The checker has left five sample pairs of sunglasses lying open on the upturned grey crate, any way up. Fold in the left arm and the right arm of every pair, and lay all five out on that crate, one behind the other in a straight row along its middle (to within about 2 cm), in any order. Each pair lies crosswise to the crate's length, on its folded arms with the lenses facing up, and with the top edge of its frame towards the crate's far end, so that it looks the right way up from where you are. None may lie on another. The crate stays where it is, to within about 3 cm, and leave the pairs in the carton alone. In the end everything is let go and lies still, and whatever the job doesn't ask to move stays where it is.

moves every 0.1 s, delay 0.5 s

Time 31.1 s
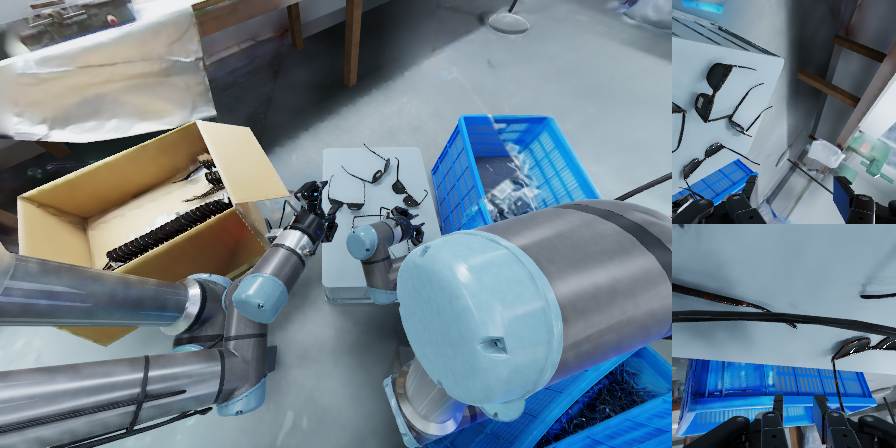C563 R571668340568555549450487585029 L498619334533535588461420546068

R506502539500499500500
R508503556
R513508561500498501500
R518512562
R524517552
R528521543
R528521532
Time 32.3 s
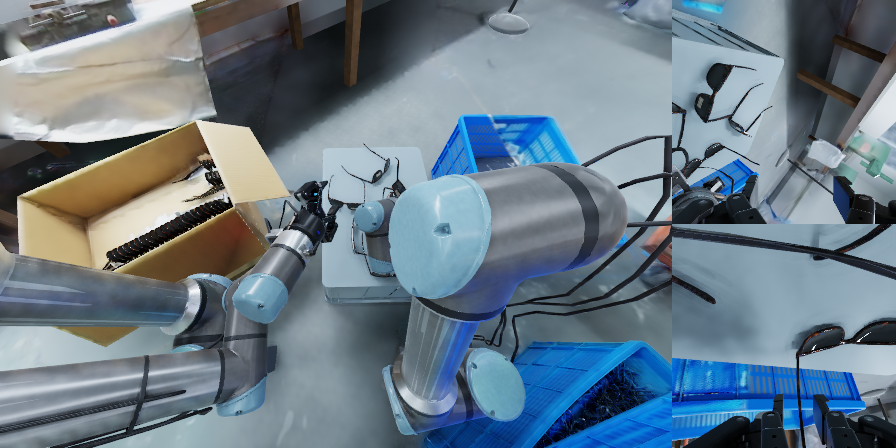C563 R576672361567555550448486584029 L498619334533535588461420546068

R502502501500500500477
R502502501500500500481
R501492500500500500491
R500483500
R498462497496499505500 L506503500502503502500
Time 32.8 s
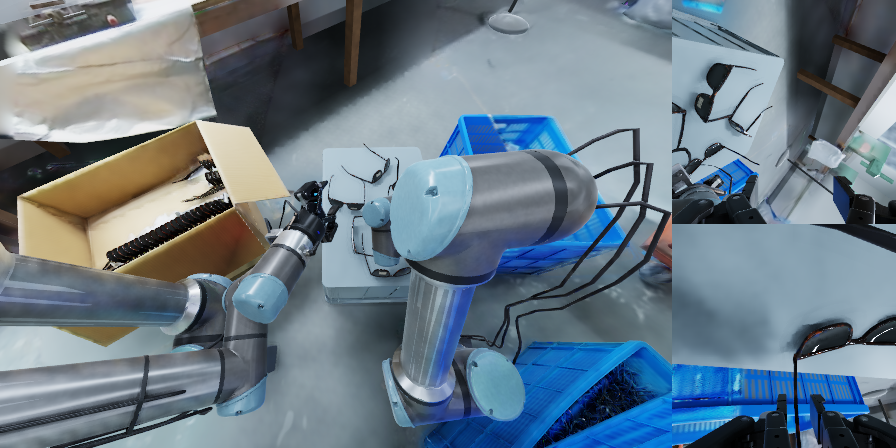C563 R582676366567555550448486584021 L498618334533535588461420546068

R495443494492498510500 L513506501504505503500
R490445486482497523497 L532514501509511508500
R490456485482497523497 L529514501508510507500
R485465477473496534497 L544520502512515511500
R481471471467494543497 L558525502516519514500
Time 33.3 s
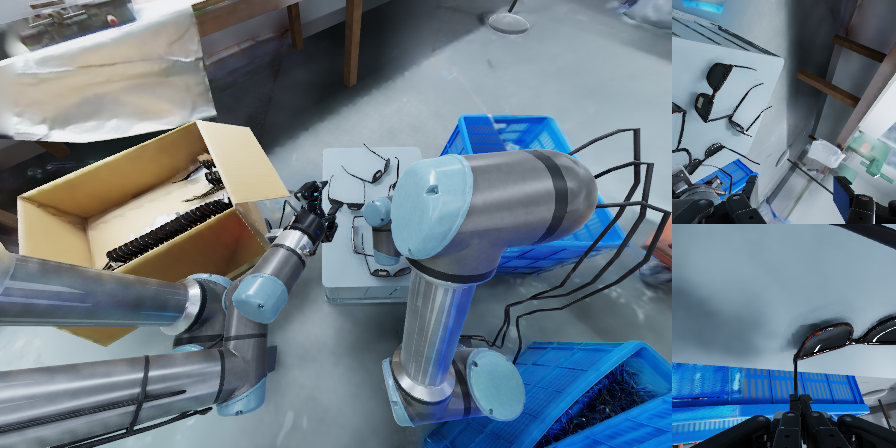C563 R582675367567555550448486584003 L499619334533535588461420546068

R477474466460493552497 L573531503520524517500
R474473462455492558497 L583536503523528519500
R471471459453492562497 L588539503525530520500
R470468458450492565497 L581537502523528519500
R468465457449493568497 L573534502522525517500
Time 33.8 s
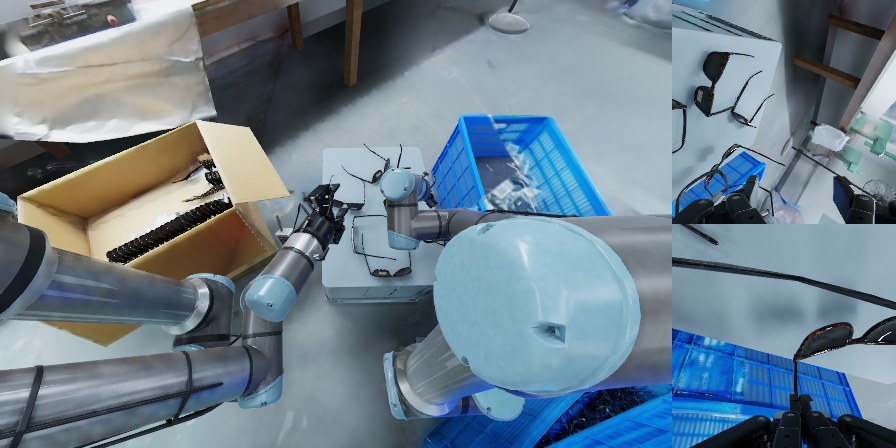C563 R580662364552575541448490585003 L507622334540531586471415544068

R470465460451493565497 L557526502517520514500
R471465462453494563497 L543520501513515510500
R477469470461496552497 L528513501508510507500
R482473478470497541497 L516508501505506504500
R489481487481499527497 L508504501503503502500
